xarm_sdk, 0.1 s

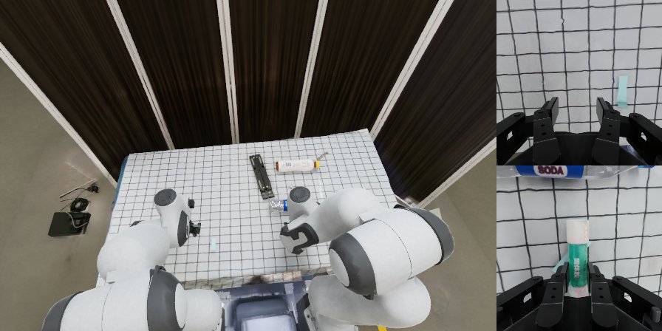R 304 -189 62, -3 -13 -99, -6 -99 14, 20. L 311 282 116, 1 0 -100, -7 -100 0, 46. Camera -87 32 1159, 57 -2 -82, -7 -100 -3
right.set_servo_cartesian([303.6, -188.7, 62.5, 172.2, 1.1, -3.8])
right.set_gripper_position(204)
left.set_servo_cartesian([310.7, 282.2, 115.9, -179.8, -0.3, -4.2])
left.set_gripper_position(461)

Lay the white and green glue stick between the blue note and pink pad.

right.set_servo_cartesian([298.2, -141.5, 67.1, 172.7, 0.1, -4.8])
right.set_gripper_position(1)
left.set_servo_cartesian([310.6, 282.2, 115.9, -179.8, -0.3, -4.2])
left.set_gripper_position(462)
